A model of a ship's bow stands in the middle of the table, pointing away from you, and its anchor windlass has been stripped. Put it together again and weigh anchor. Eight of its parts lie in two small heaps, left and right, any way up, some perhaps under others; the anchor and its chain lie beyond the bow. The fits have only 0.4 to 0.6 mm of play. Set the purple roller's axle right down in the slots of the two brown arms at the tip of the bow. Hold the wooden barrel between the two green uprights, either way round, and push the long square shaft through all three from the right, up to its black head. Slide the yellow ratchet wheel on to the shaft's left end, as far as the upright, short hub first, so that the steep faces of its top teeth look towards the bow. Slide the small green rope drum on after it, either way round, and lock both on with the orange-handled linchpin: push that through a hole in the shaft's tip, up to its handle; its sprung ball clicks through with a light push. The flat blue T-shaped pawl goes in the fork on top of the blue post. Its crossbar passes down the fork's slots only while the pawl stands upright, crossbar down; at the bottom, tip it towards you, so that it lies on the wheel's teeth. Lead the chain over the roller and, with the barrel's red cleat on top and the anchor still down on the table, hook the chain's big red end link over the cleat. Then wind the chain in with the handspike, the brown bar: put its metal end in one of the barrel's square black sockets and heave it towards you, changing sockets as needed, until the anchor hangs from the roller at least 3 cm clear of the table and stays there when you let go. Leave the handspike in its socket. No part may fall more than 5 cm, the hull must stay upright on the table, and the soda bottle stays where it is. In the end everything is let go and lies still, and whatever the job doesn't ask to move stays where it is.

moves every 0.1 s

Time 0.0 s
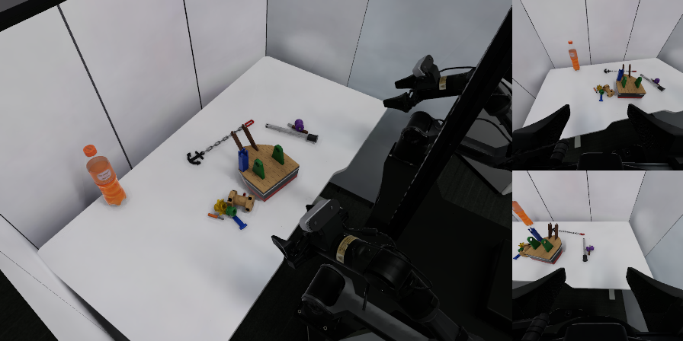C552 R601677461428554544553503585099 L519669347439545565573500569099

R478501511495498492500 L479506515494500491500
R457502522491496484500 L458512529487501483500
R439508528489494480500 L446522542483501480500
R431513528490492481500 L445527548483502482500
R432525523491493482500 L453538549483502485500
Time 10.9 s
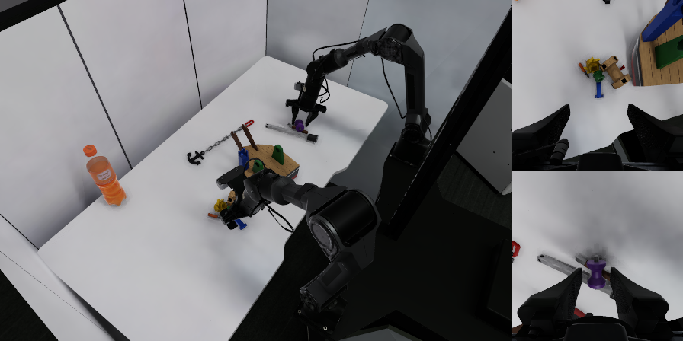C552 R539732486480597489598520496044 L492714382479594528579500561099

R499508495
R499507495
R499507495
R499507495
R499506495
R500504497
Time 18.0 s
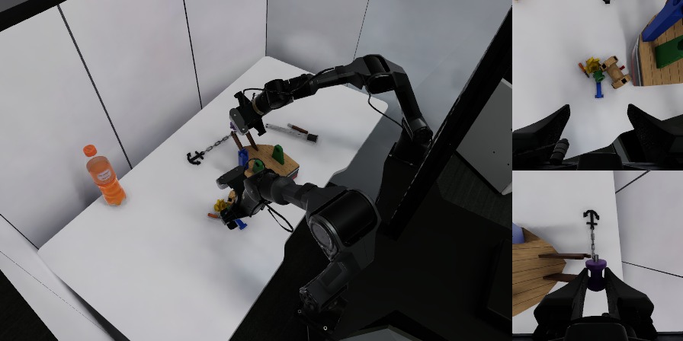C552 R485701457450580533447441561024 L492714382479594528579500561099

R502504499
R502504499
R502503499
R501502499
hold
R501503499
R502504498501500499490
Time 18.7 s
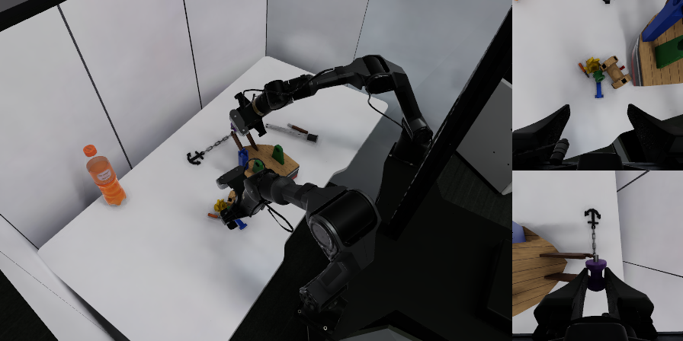C552 R486702456451580533446442561024 L492714382479594528579500561099

R502503498
R501502499
hold
R500501502
R500501502
R500501502
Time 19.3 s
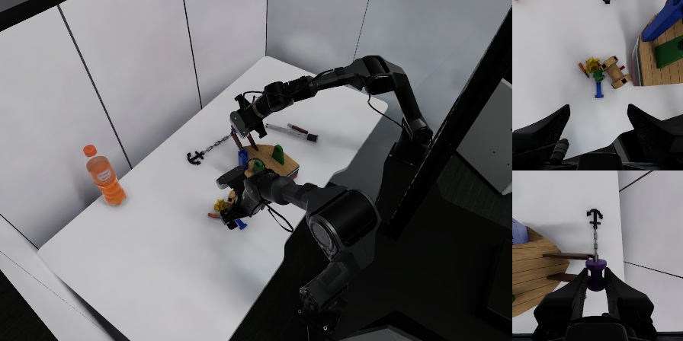C552 R486703455451581534445442560024 L492714382479594528579500561099

hold
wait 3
R500500502
R500501502
R500503502
R500504502
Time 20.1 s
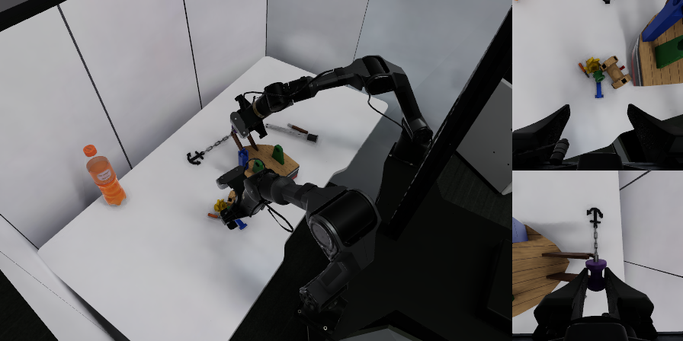C552 R486703456452581534445442560024 L492714382479594528579500561099

R500504502
R500505501
R499504499
R498504497
R499504503
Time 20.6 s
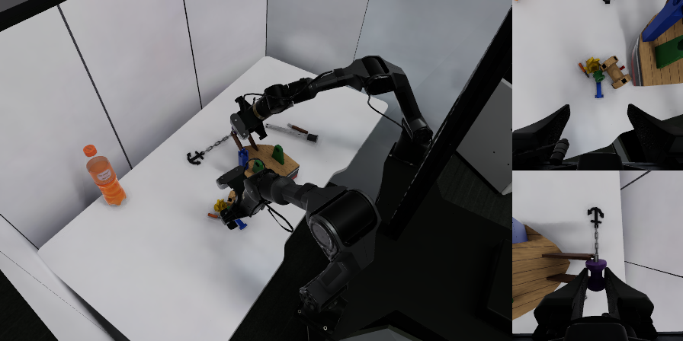C552 R486705456452581534445442560024 L492714382479594528579500561099

R501504508
R502504506
R504504503
R504503500
R503503496
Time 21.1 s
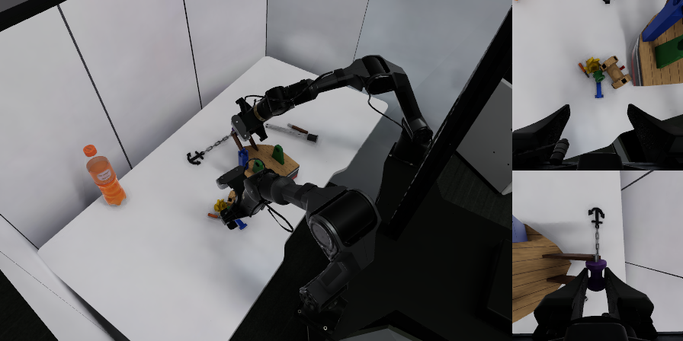C552 R487706456450580534446441560024 L492714382479594528579500561099

R501502495
R499501495
R498503499
R497503502
R498505502
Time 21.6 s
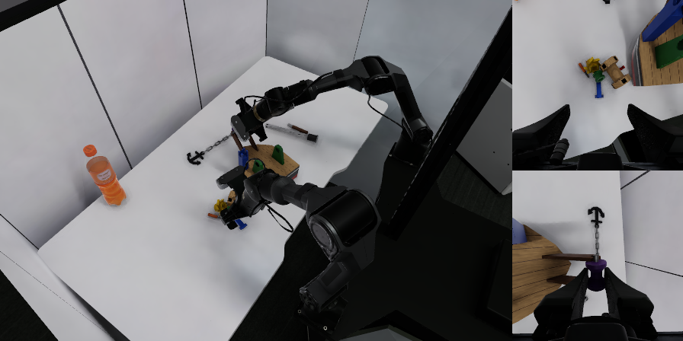C552 R486706456451580535446441560024 L492714382479594528579500561099

R500506504
R502506505
R503506503
R504506500
R503506499
R502506498
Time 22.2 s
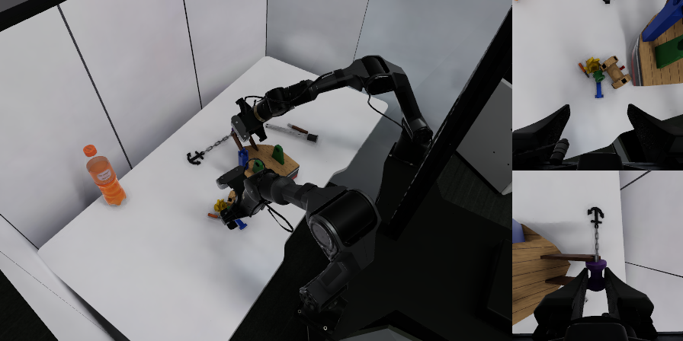C552 R486706456450580534446440560024 L492714382479594528579500561099

R503505499
R503507500
R503508500
R503510499
R500500500500500500490
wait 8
R500502500501500499490
R501503499
R501505498
R500506495
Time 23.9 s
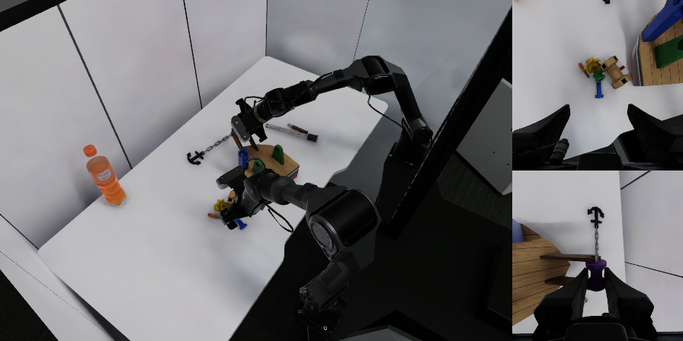C552 R486707456450579535446440560024 L492714382479594528579500561099

R499507493
R498506497
R498505500
R500505504
R502504508
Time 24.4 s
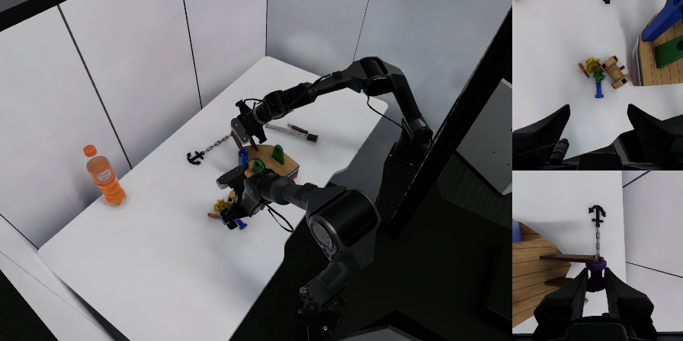C552 R486708456451579535446440559024 L492714382479594528579500561099

R504507505
R506507502
R505507499
R504507496
R504507496
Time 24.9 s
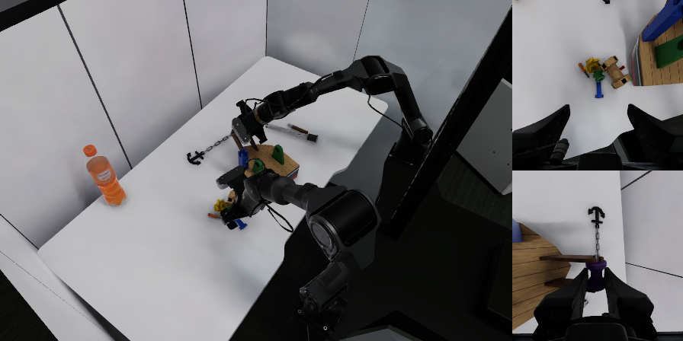C552 R486708456449579534447439559024 L492714382479594528579500561099

R502506496
R500506494
R500505497
R500505501
R500506500
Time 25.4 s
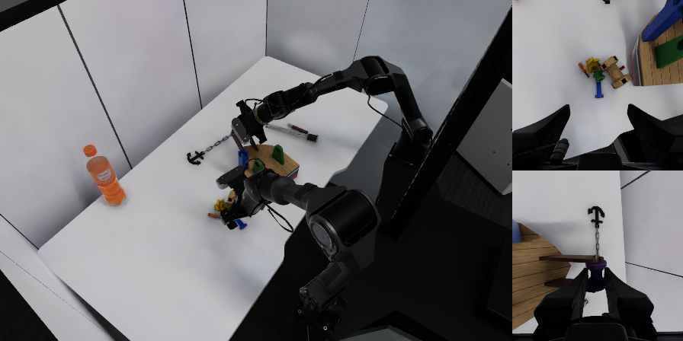C552 R486708456449579535447439559024 L492714382479594528579500561099

R501506500
R502506501
R502506501
R503506501
R503507501
R503507501
R500500500500500500490
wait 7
L494508511500486496460
L488516522500471492460
L484518529501463490460
L483517530502462490471
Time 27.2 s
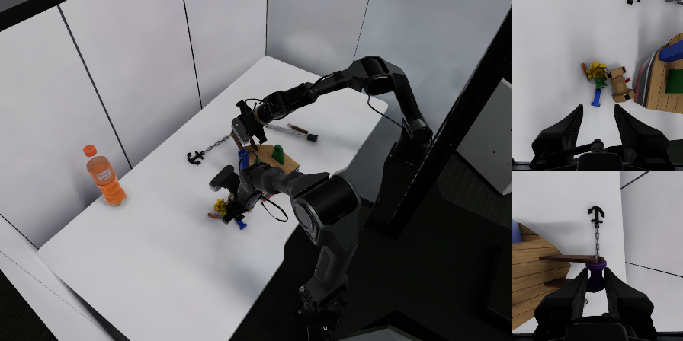C552 R486708456449579535447439559024 L488720388479595521558494581047

L488513522501471492484
L492509515501479494495
L496503507500489497500
L499500503499495499500
L500498502
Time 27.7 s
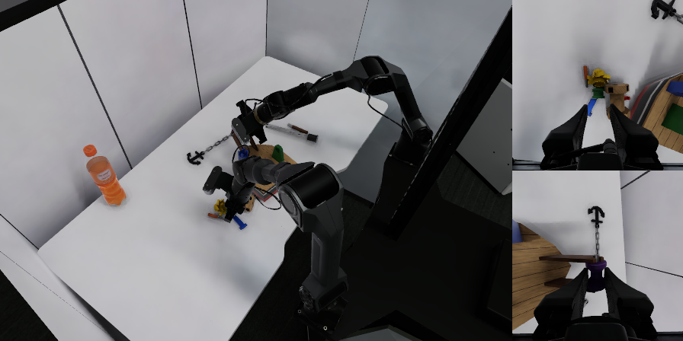C552 R486708456449579535447439559024 L485723393480596518537491592037

L500498501
L500498501
hold
hold
hold
